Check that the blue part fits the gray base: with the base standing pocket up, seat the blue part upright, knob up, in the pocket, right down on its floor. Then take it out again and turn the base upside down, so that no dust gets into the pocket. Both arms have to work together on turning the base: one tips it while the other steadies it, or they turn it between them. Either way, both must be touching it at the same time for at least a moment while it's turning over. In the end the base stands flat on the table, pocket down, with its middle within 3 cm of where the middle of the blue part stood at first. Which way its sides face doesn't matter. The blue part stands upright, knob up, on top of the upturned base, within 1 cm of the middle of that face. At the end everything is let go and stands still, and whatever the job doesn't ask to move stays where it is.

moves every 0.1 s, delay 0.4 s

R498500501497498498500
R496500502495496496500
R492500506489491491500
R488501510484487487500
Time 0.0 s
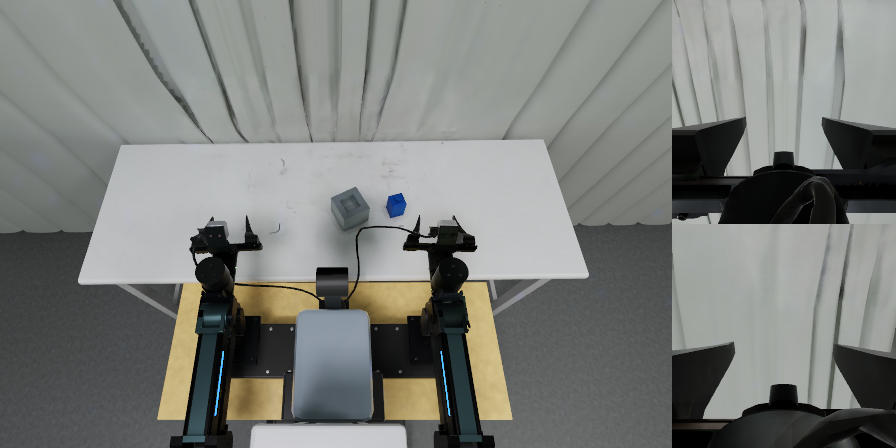C563 R562707364505506600400501505085 L432704363497505600400501497084

R486502514481483485500
R486504516481481484500
R488506518481479485500
R490507519481477485500
R492509520482476486500
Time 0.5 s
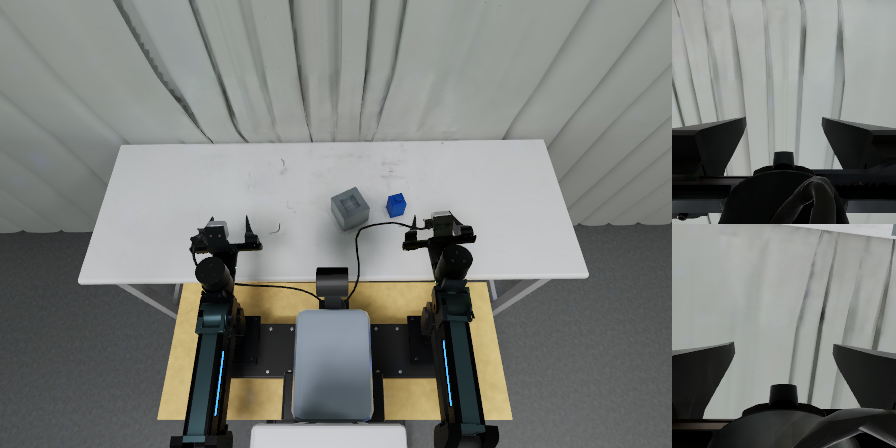C563 R559708366496522597401513493085 L432704363497505600400501497084

R493511521483475487500
R496515521484474488500
R497516522485473489500
R498519522485472490500
R499520522485472491500
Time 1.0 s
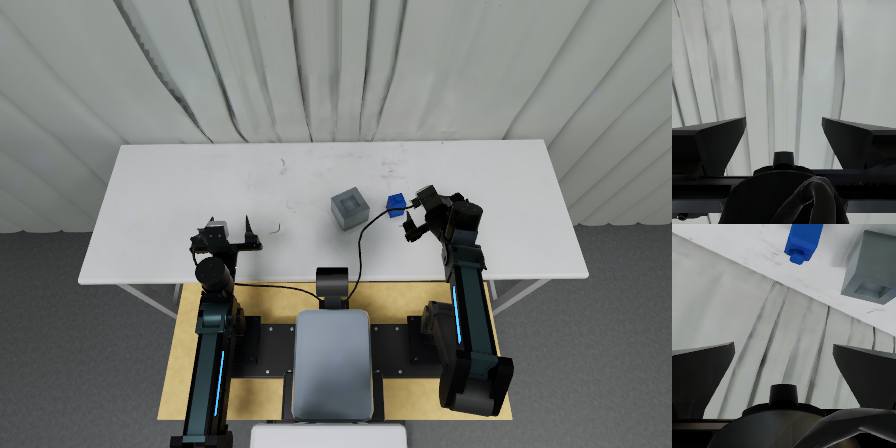C563 R555710376475554581415527455085 L432704363497505600400501497084

R500523520485471493500
R501525519486470494500
R501527517486470495500
R502526517486470495500
R501527514487469495500
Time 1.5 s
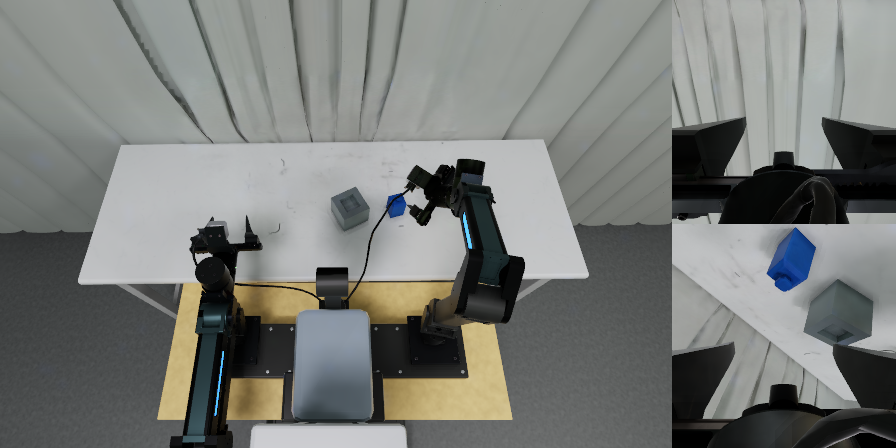C563 R555718389459576551446525419085 L432704363497505600400501497084

R502528510487469494500
R501530505488470495500
R500530502488471495500
R496527496490478497500
R494523491492485499500
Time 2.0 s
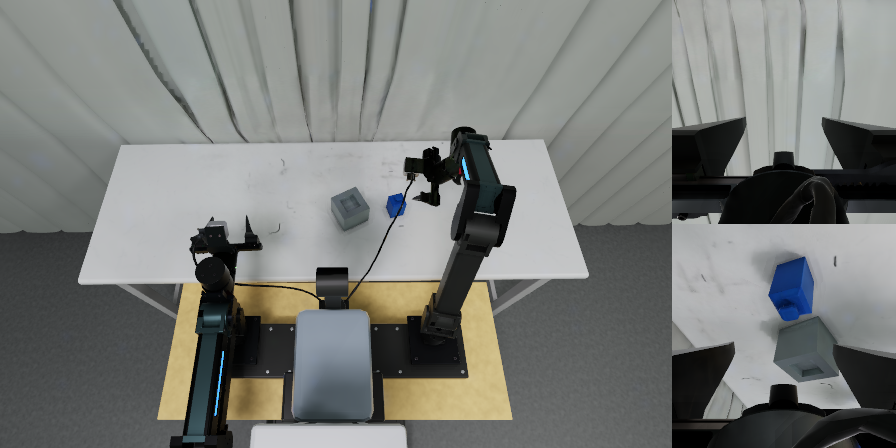C563 R557730402454587515491513401085 L432704363497505600400501497084

R496513491494493501500
R498507493495497501500
R498503493496499501500
R498503493496500501500
R498503493496500502500
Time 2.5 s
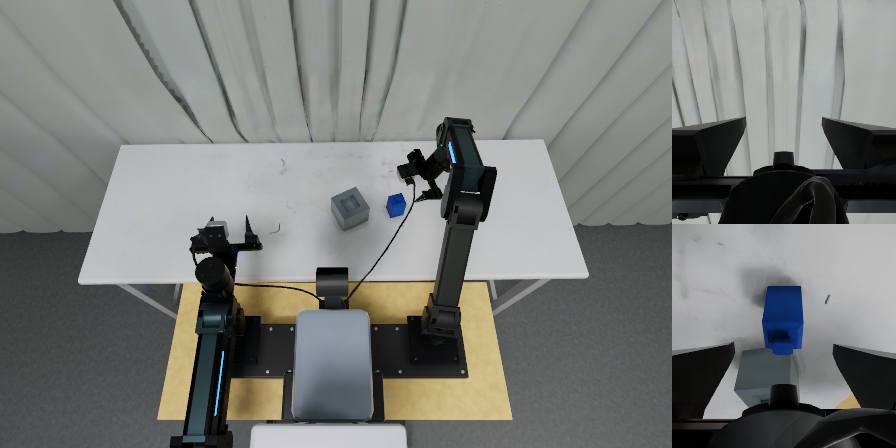C563 R556741405460591492526502403085 L432704363497505600400501497084

R498503493496500502500
R498503494497500501500
R499501497
R499501498
hold
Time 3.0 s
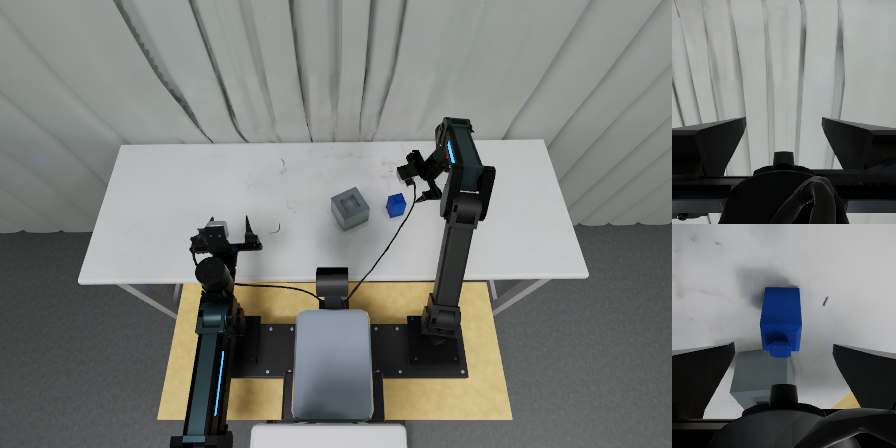C563 R556742404460591490527501404085 L432704363497505600400501497084

hold
hold
hold
R493507501500501500495
R487515501500501500495
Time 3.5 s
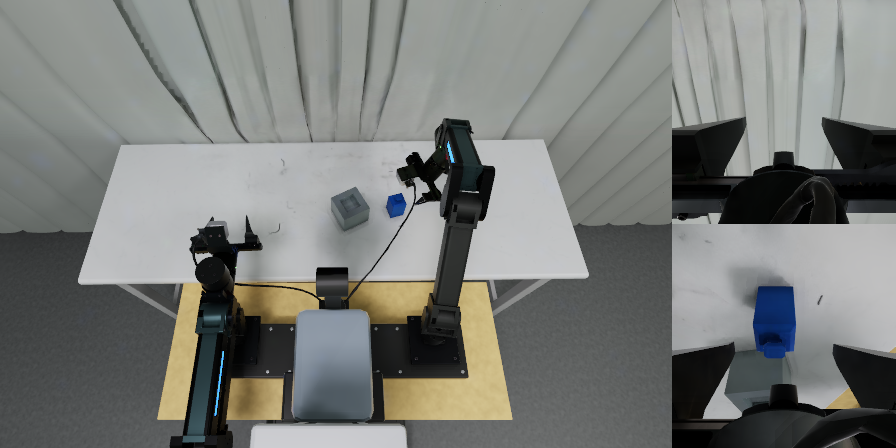C563 R556742403460591488527499404085 L432704363497505600400501497084

R481524503500501500490
R479529504501502500492
R483529502501502500492
R487525502
R493517503
R495511502
R497505502501501500460
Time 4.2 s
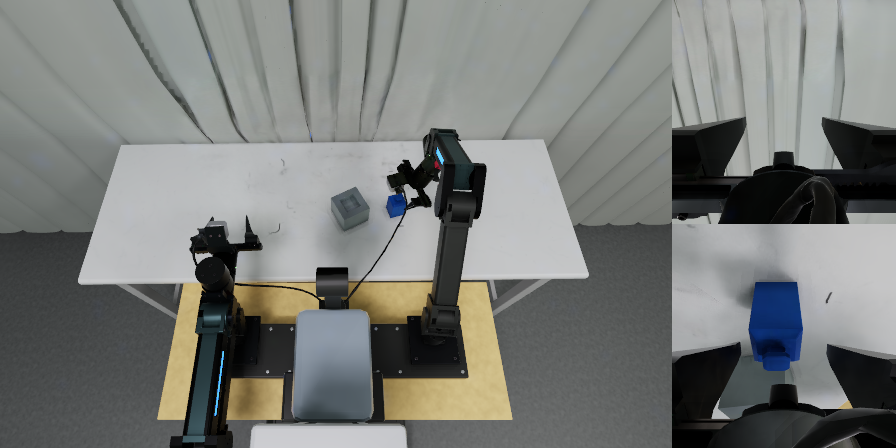C563 R549751402459590487527498404073 L432704363497505600400501497084

R498502502501500500460
R499501502500500500460
R499501501500500500460
R499501501500500500460
R499501501500500500460
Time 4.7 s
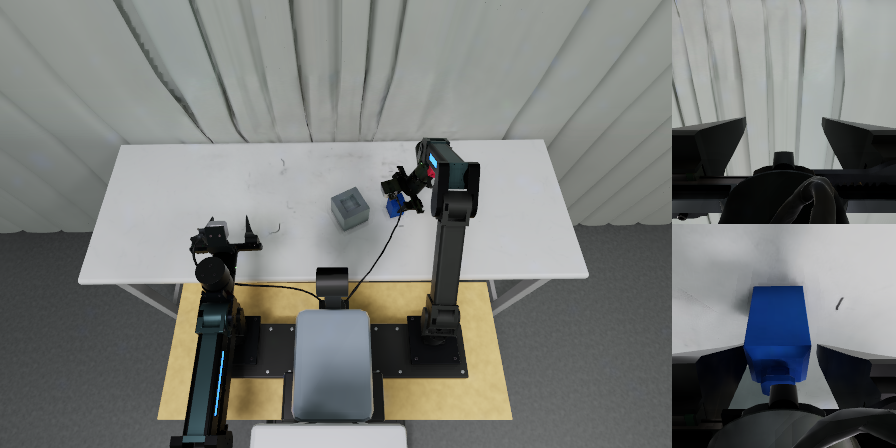C563 R546757402459591488526499403051 L432704363497505600400501497084

R500493501
R500484501
R496463500500499500490
R492446499501498500490
R474444496501493500490
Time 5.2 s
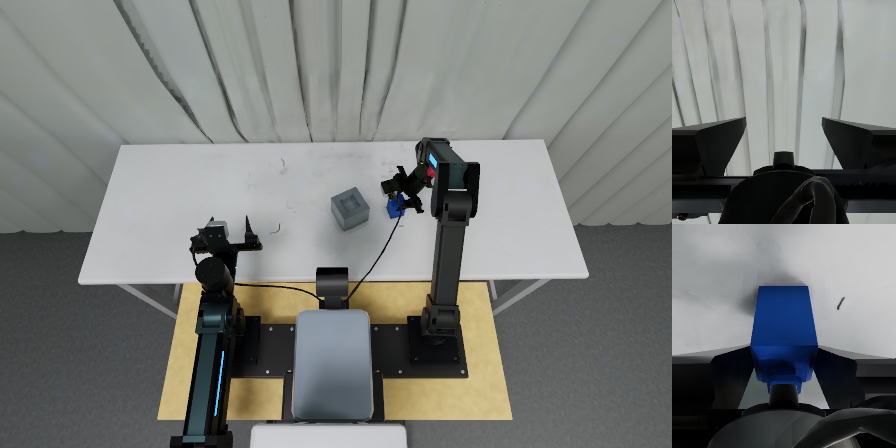C563 R546757402459590488526499403045 L432704363497505600400501497084

R460451491499490500490
R446466488498489500490
R441474487499490500490
R442488489499493500490
R443498491500496500490
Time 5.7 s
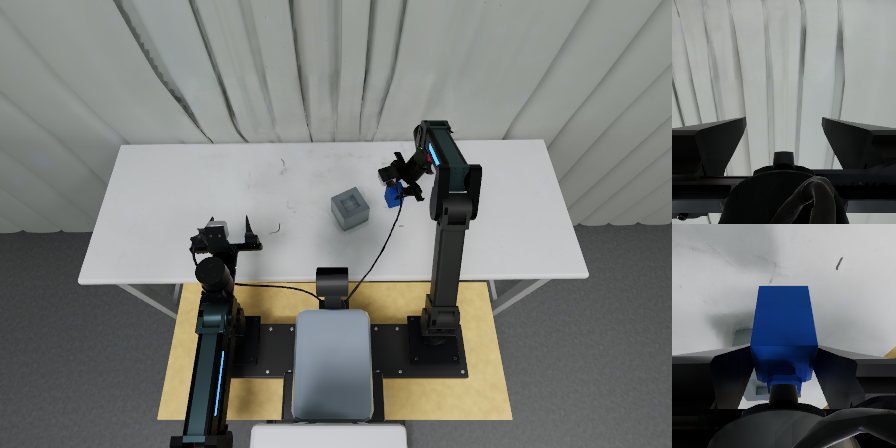C563 R540740402460591487531500405045 L432704363497505600400501497084

R457502495500498500490
R471503499
R489501501
R496498503
R499498503
